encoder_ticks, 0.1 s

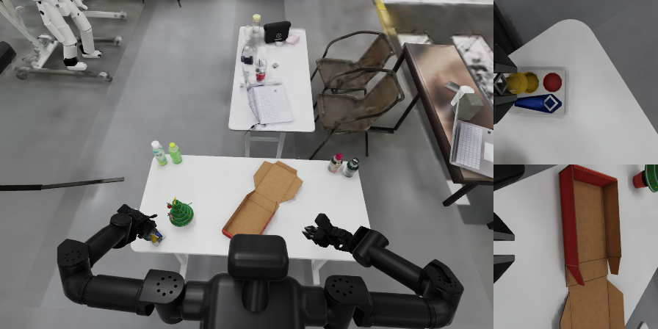R joints -63 -91 99 -128 -56 15 11, 343 -245 157, 41 58 -71, 82 -58 0, 15. L joints -73 86 -108 -98 163 14 53, 326 474 79, 0 0 -100, 85 -53 0, 23. Camera -103 28 1376, 55 1 -84, 3 -100 1
1334,1013,3172,596,1408,2220,2176,15,1216,3025,814,936,3899,2208,2654,23

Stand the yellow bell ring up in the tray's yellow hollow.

1334,1013,3172,596,1408,2220,2176,16,1233,3000,800,956,3894,2198,2629,11
